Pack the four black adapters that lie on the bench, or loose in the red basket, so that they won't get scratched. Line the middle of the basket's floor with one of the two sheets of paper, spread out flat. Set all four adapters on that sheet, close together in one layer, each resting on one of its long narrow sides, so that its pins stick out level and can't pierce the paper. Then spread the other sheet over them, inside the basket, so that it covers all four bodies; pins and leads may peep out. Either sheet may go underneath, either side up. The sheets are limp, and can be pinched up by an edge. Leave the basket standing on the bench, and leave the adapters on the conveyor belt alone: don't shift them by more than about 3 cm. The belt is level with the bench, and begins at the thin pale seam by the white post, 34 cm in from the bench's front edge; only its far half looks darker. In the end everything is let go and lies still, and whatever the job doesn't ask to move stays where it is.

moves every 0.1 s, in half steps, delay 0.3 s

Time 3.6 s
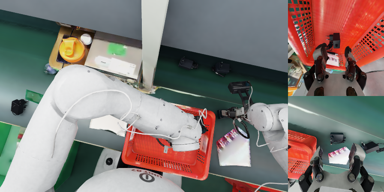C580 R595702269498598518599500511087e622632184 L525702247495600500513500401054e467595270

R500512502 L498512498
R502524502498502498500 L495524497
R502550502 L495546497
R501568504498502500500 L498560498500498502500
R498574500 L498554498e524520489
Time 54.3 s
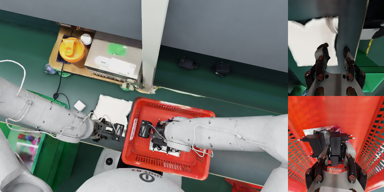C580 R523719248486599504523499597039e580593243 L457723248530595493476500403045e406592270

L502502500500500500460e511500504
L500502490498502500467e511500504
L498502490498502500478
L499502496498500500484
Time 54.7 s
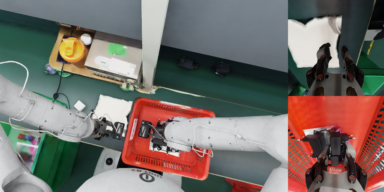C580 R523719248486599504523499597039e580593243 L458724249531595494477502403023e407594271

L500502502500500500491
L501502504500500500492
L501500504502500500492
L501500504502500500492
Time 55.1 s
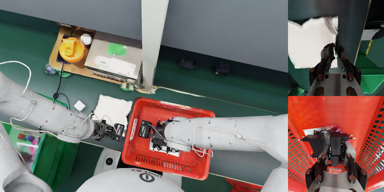C580 R523719248486599504523499597039e580593243 L458724247530595493477500403009e408593271

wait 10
R502486500
R502472500
R514444497
R528424497
R569426490502500502505
R601436484502500502505e598446409
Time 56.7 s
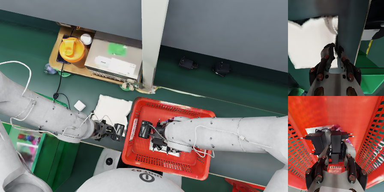C580 R524714247486599503523500597039e584589240 L458724247530595493476500403009e408593271

R626448475500504498509e609458389
R625450473500504500506 Le513496504
R627454473502504500508 Le513496506
R628458475502504502506
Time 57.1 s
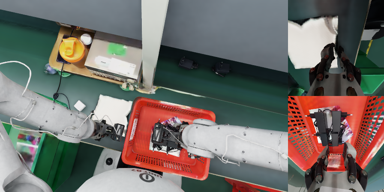C580 R541701244486599503522500598045e597578224 L458724247530595493476500403009e408593271

R630464477502504502508e567500340
R630468479502506500506e553512343
R628470479502506502505
R631470481
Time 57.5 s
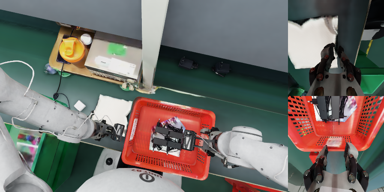C580 R567693237486599502521501598055e612573198 L458724247530595493476500403009e409593272

R623474482504504499500
R611478482
R581484486e479470476 Le513496504
R559488490e479466498 Le513496506
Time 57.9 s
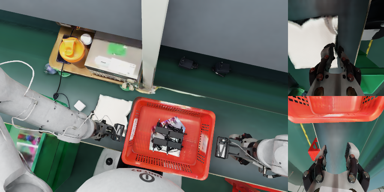C580 R592688232486599502521501598059e616573175 L458724247530595493476500403009e410593272

R537492493
R521496494
R508498498 L502486510
Re486476521 L503470518
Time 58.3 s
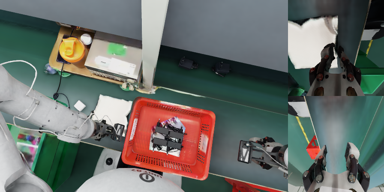C580 R605685230486599503522500597059e613569170 L458724247530595493476500403009e411592272

Re483472528 L508440533
R504502497 L511418547
L518404570
L520400580
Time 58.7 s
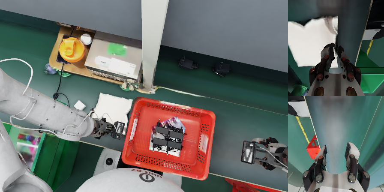C580 R606685230486599503523500597059e612567171 L458719251530595493477500403009e410585270

Re485482519 L524404589
Re484478523 L525410599e482450459
R504500497 L524412603e486464468
L526414603
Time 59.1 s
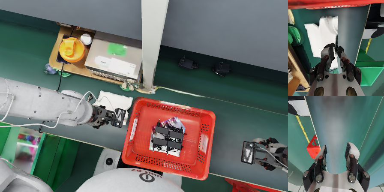C580 R605685230485599504523500597059e610565173 L462700264530595492477499403009e407571263

L520402584
Re487484519 L515392564
Re486482521 L509378537
L505372517e477454435
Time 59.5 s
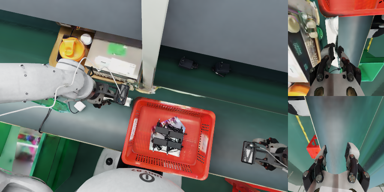C580 R606685230486599503523500597059e609563176 L466683282530595492477499403009e406562255

L509376504e481458436
L518382499
L554420485
Re491488514 L588456473
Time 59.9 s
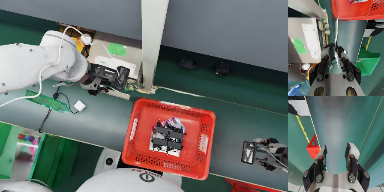C580 R606685230486599503523500597059e608561178 L468659286530595492477499403009e407552246

Re489488514 L608486457
L611498454e578482513
L613504451498502502492e577492518
L617504451
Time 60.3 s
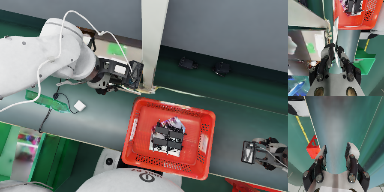C580 R606685230486599503523500597059e607560179 L484647282532595494478501402009e415545241

L617502453
L615504455
L614506457
Re492492510 L612506458
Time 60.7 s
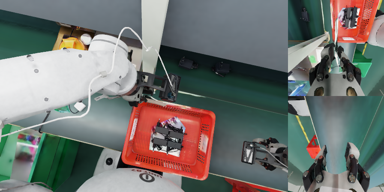C580 R606685230486599503523500597059e606560179 L507647273531595493479500402009e432543242

Re492492512 L587508465e562518512
L564510473e543518514
L539510482
L522508489
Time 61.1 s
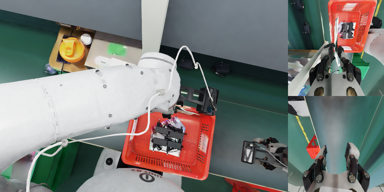C580 R606685230486599503523500597059e606559180 L528648266531595494478501402009e448544242

L507504496
L501502496
hold
hold
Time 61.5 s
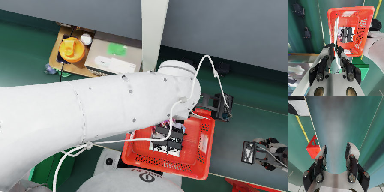C580 R606685230486599503523500597059e605559181 L534649264531595494478501403009e453545244

hold
hold
hold
hold
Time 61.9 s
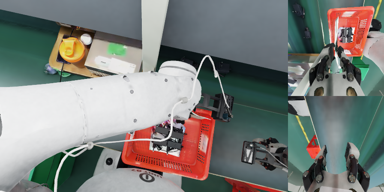C580 R606685230486599503523500597059e605559181 L534649263531595494478501403009e453546244

hold
hold
hold
hold
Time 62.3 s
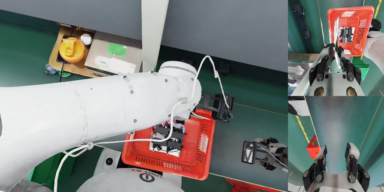C580 R606685230486599503523500597059e605559181 L534649263531595493477501403009e453546244

hold
hold
hold
hold
